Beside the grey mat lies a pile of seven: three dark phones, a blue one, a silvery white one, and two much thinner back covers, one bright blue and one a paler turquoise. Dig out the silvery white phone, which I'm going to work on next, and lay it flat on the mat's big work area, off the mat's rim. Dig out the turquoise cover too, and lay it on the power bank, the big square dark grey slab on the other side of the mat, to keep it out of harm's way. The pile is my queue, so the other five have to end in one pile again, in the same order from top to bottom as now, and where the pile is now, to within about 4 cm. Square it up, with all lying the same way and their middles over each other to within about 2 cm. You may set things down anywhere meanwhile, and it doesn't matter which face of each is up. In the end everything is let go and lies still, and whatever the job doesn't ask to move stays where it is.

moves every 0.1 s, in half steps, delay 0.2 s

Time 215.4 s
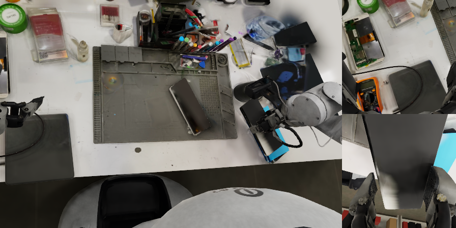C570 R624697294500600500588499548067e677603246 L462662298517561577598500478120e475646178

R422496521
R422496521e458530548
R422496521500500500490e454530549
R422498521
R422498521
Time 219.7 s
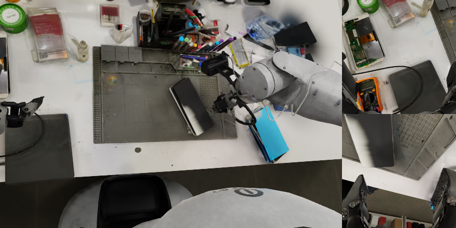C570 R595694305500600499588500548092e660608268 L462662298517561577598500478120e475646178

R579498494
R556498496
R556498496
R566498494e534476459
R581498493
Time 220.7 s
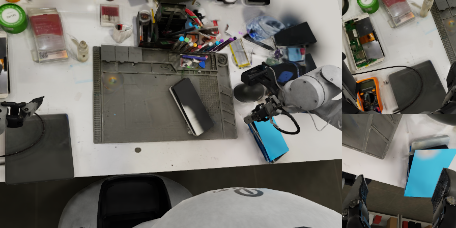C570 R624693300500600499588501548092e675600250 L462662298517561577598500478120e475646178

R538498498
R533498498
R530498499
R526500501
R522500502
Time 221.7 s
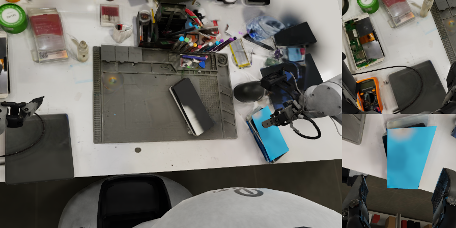C570 R637692298499600499588501548092e680597241 L462662298517561577598500478120e475646178

R512500504
R508500503
R506500504
R506500504
R506500504
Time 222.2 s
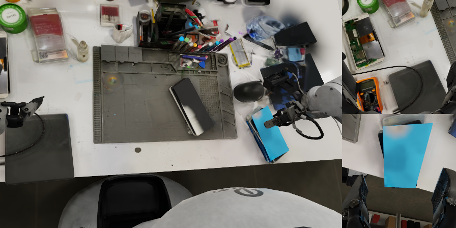C570 R639692298500600499588501548092e680597240 L462662298517561577598500478120e475646178

R505500502
R504500500
hold
hold
hold
R509522484500506500510
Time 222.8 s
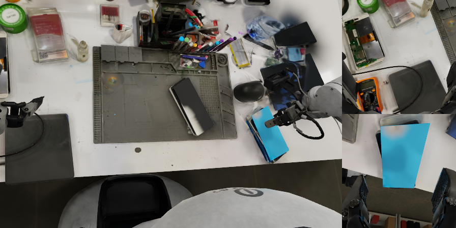C570 R639692298500600500588500548092e681597240 L462662298517561577598500478120e475646178

R516542468500510500510
R513534465498508501507
R507532474
R507536480500504500500
R510538477497506499500
R507530480
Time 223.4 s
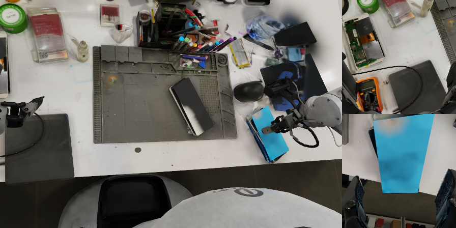C570 R642701293500600501591500542102e681598237 L462662298517561577598500478120e475646178

R502518489
R499516492
R499518496
R498518494
R498514494
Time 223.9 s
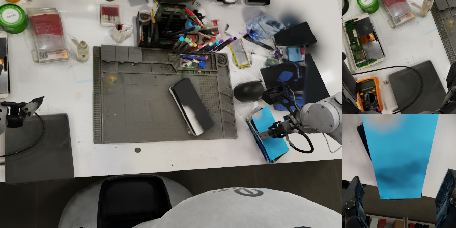C570 R644705291500600501591500541102e681598237 L462662298517561577598500478120e475646178

R498514494
R499514496
R499514496
R499512496
R498508494498500501460
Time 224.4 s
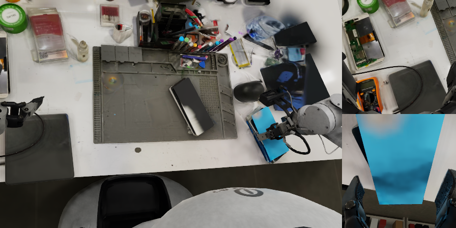C570 R644709291500600501591500541102e681599238 L462662298517561577598500478120e475646178

R497504497498500501460
R497502497500500500470
R497502497500500500484
R497502497498500501484
R499502496498500501484
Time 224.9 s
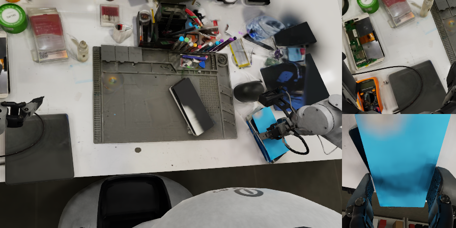C570 R644710290500600501591500540076e680600239 L462662298517561577598500478120e475646178

hold
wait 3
R494474500
R489444500
R464446518
R440466527
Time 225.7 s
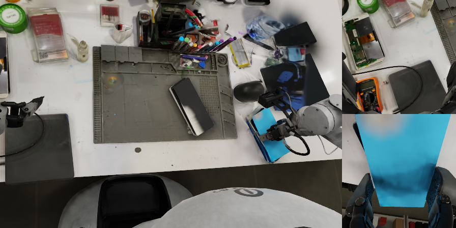C570 R643707289500600499591500541076e680600239 L462662298517561577598500478120e475646178

R424478526503496501490
R451484518
R451492518
R441496520500498500490
R424494525
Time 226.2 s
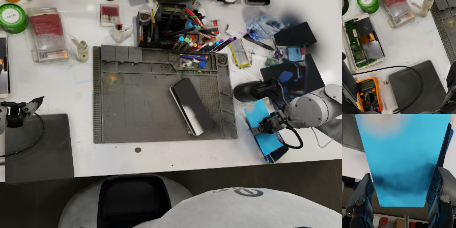C570 R631701293500600500591500541076e678600244 L462662298517561577598500478120e475646178

R449494519e481522529
R450496521503496501490e478524527
R442500522
R426498524503496501490
R449496519
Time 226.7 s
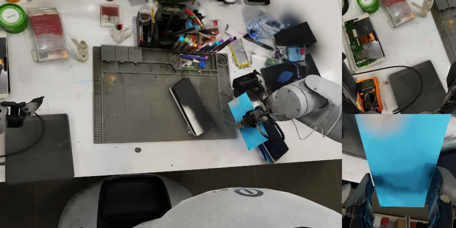C570 R615700298500600500590500543076e672606254 L462662298517561577598500478120e475646178

R451496518500496500490
R440498523
R424496526
R449494519
R449494519503496501490
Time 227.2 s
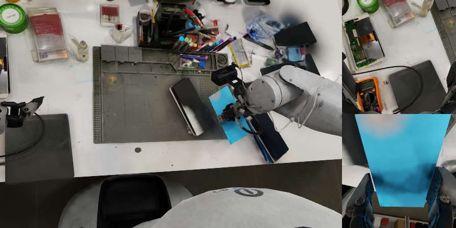C570 R601701301501600499590500544076e664610263 L462662298517561577598500478120e475646178

R440496523
R426494526
R450494521
R459504516500498500490
R461514515
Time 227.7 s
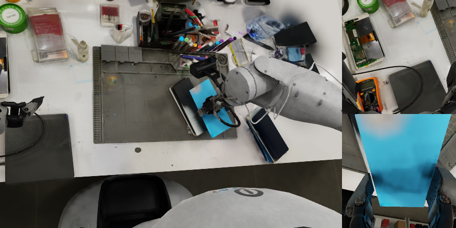C570 R586701306500600500589500546076e652613272 L462662298517561577598500478120e475646178

R459516511
R469514509501498502490
R483508506
R493512503
R495514504e489498506
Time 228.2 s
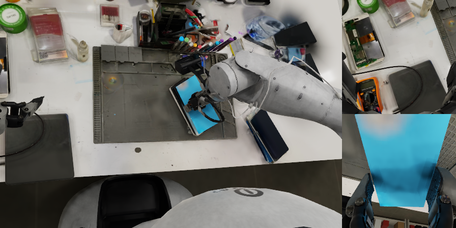C570 R578704308500600500588500548076e645615276 L462662298517561577598500478120e475646178

R496514501e489498506
R498510505
R498508505
R497510503
R497510503
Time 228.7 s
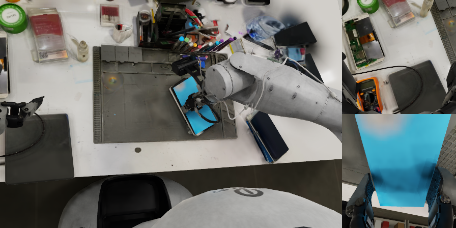C570 R578708308500600500588500547076e643616276 L462662298517561577598500478120e475646178

R497508503
R499504503
R499502503500500500517
R499500503500500500517
R499498503500500500513
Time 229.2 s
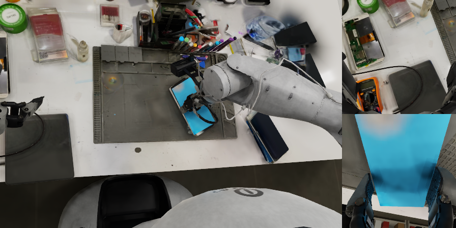C570 R577710309500600500588500547079e642617276 L462662298517561577598500478120e475646178

hold
hold
hold
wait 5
R502472499 L529506502494506502471
R506442498 L555512505489512506471
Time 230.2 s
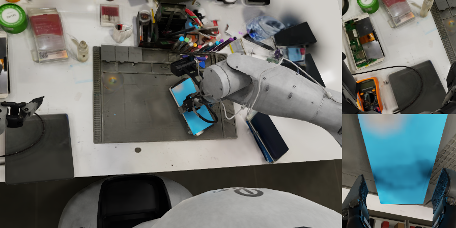C570 R577710309500600500588500547091e643616276 L462662298517561577598500478120e475646179

R528438500 L574510508488518507482
R546448498 L576510508488518507500
R557456493 L576510508488518507500
R537470495 L550504507493512503500
R545486494 L550504507493512503500e463496520
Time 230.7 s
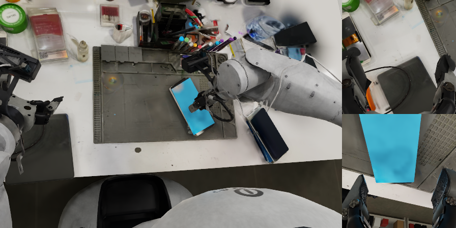C570 R583698307500600500588500548091e650611275 L476666299522570568594503467092e472647183

R562494489 L562510505489514506500e451494529
R577498490 L572514505488518507500
R551498494 L551508504493512505500
R553498493 L550506507493512505500e464496541
R566498492 L562512505488514507500e455494557
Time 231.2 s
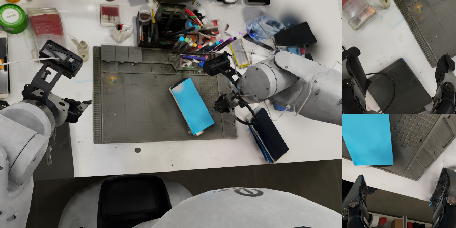C570 R596695305500600499588501547091e661607268 L490668300526577558590503456092e465647191

R580498491 L570514505486518508500
R554498495 L549508505491514504500
R554498495 L550506507493512505500e472492556
R564498493 L562512505489514506500e469488571
R580498491 L570514504486518508500
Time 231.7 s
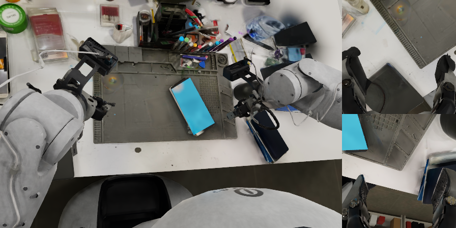C570 R610694303499600499588501548091e669603259 L504671301529583548584502446092e460647203

R554498495 L549508505491512505500
R554498495 L545504506495512504500e488488554
R563498491 L550510502493516505500e475478565
R579498489 L553510504491520505500
R553498493 L536506504495514504500
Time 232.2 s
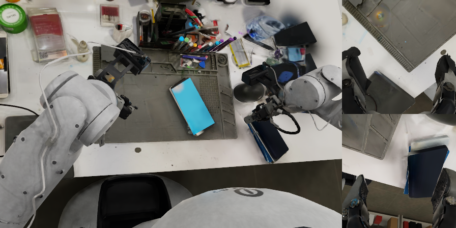C570 R627693300499600499588501548091e676600249 L519674301530589535576501435092e457645220

R549498494 L531504503499520503500e482476543
R555498494 L539508500500532500500e477470547
R544500496 L536508506501538504500
R520500501 L537508503501538502500
R505500502 L542508503500538500500e498474550
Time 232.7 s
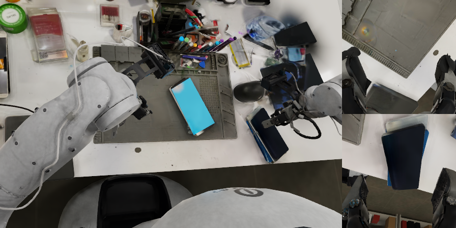C570 R639693298499600499588501547091e680597241 L529676301536590525558500418092e454640233

R505500502 L542508503500536500500e495468555
R505502502 L536508506501536504500
R505502502 L539508502501538502500
R504500500 L545508500500538500500e513472553
L543508501501536502500e511464558
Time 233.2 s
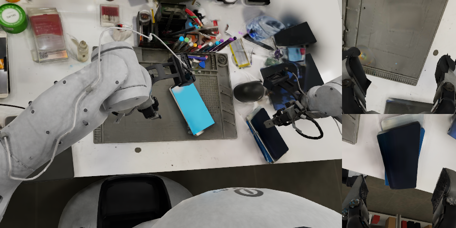C570 R639693298499600500588501547091e680597240 L539677301542590513530500405092e455635243

L537508503501538504500
L542508503501538502500
L542508503500536500500
L543508501500536500500e529462553
L543508501500536500500e528454556
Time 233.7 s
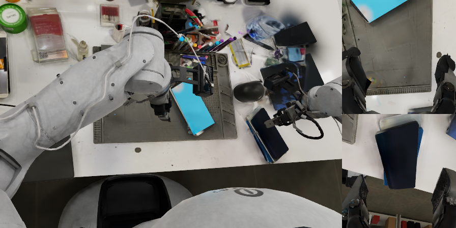C570 R640693298500600500588500547091e680597240 L550680301543590498495501400092e461630255

L536508504501538504500
L539508502501538502500
L543508501501538502500
L543510501501536502500e542388576
L534510506503536503500
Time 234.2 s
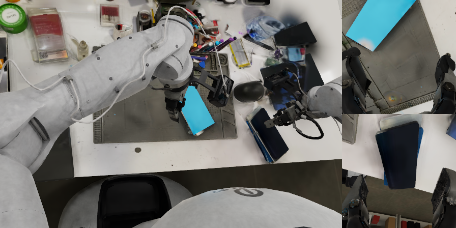C570 R640693298500600500588500547091e680597240 L563682300540590482459500409092e473618268

L523512515505538507500
L522512513505540509500e617358543
L525512514507540508500e634390520
L523512517507538508500e626430499
L511508517507524506500
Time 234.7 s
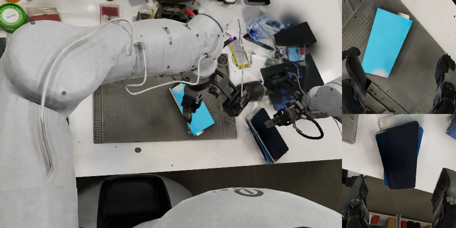C570 R640693298500600500588500547091e680597240 L573683298535589470434500425092e490593281

L511506513504516505500
L515506505501518502500
L520504501501518502500
L512504504501512502500
L508504503503510501500
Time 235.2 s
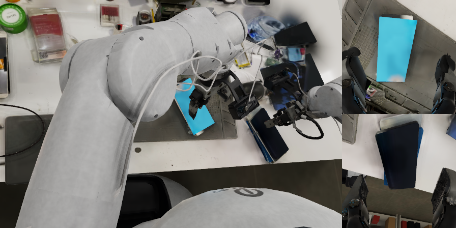C570 R640693298500600500588500547091e680597240 L579685300525590465419500442092e510586279

L507504502501508502500
L511504500500508500500
L511504500500510500500
L511504500500510500500
L509504501
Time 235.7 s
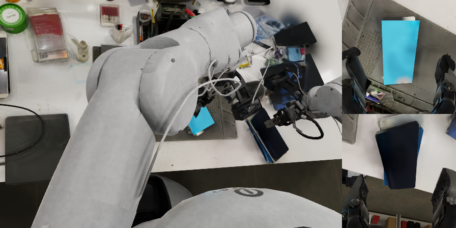C570 R640693298500600500588500547091e680597240 L581685300522590463414500449092e517588277

L503502501
hold
hold
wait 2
R508522482500496500500 L500512500508500503510
R518542463500490500500 L500522496514500508510
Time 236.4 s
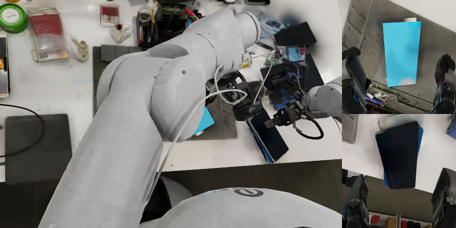C570 R640693298500600500588500547091e681597240 L582686300520590463412500452092e520590276

R520560452497490499500 L503532486519502510506
R516566458498492501500 L504540483524502512500
R509544473 L504526483514502508500
R507538485 L504526483514502510500
R504544494 L503538490525502514500
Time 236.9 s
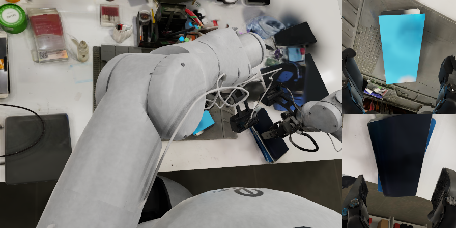C570 R643705290500600500584500554091e681598237 L582693299512597478412500453101e520589276

R501534491 L507544478525504514500
R500512494 L504542481525502514500
L501540487516502509500
L508534482
L505528490
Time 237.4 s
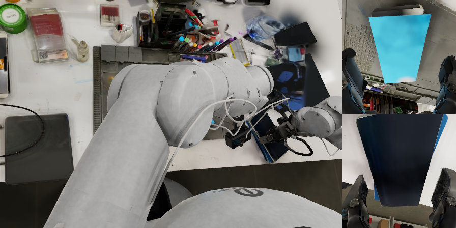C570 R644710289500600500585500553091e681600238 L582702298501600499412500453101e523592274

L502518495
R498502501500500500460 L503516497
R498502501500500500460 L501514497
R498500501500500500473 L502514495
R500500500500500500484 L501512497
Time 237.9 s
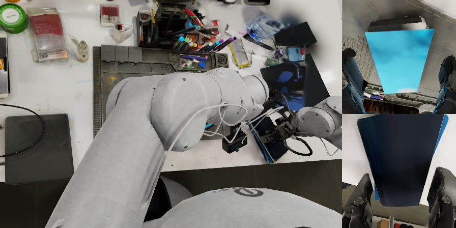C570 R644710289500600500585500553074e681600239 L583708297500600500411501454101e523598273

R500500500500500500484 L500512496
R500500500500500500484 L502512495
L502510495
L502506495500500500460
L501502497501500502460
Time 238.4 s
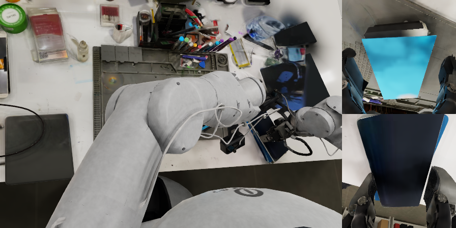C570 R644710290500600500585500553069e680600239 L583711297501600500411501454101e523601272

L501500497500500500472
L501500497498500501484
L500500500500500500484
L503500497500500500484
hold
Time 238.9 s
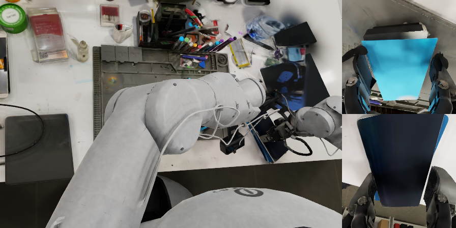C570 R644710290500600500585500553069e681600239 L582711297500600500411500453077e523603272

hold
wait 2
R496472501 L497474499
R493442503 L495446498
R467442515 L474444493500504500490
R441460520 L454454485500508500490
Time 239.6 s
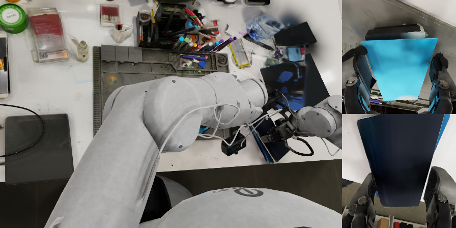C570 R643707289500600499584500554069e681599239 L583708295500600500412500453077e521601273

R426468519501502502490 L444462481500508500490
R454480513 L467476487
R452492514 L462490484502506499490
R440498516 L448498477501508497490
R424496520499500503490 L433500474500508500490e457462512
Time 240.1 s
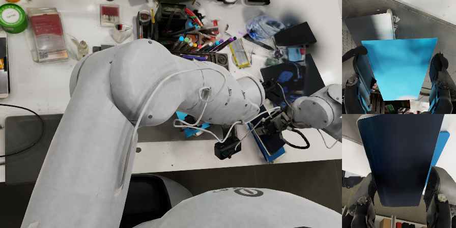C570 R632699293501600501585499552069e679600243 L573699292500600500409500458077e510590279

R449498513 L452500482e479466506
R448498515500502500490e477524530 L449500483501506502490
R438498517e470528539 L440500478500508500490
R424500520 L431502470498510501490
R449500513499500503490 L454500479498506501490
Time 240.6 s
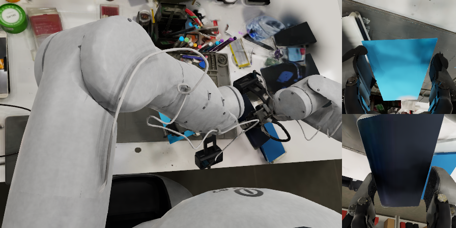C570 R618699297501600500586499551069e673604253 L560699286501600501407501464077e502583281

R449500513499502503490 L452500480500506500490e483472500
R439500514 L442500477502508499490e476468498
R425498516498502501490 L428500474501508502490
R449498511 L451500482499506503490
R447498513 L452500480499506503490
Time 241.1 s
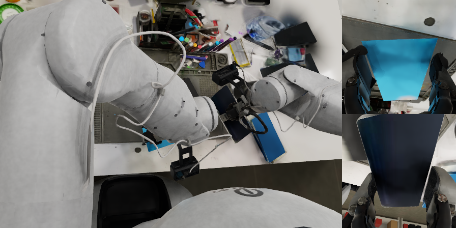C570 R602699302500600501587499550069e665609263 L546700280501600500404501471077e493577282

R439498519 L441500475500508500490
R424496520501502502490 L431502470500508500490
R449498513 L451500478
R459508509 L451500478498504501490
R457518512e457506527 L440502478500508500490
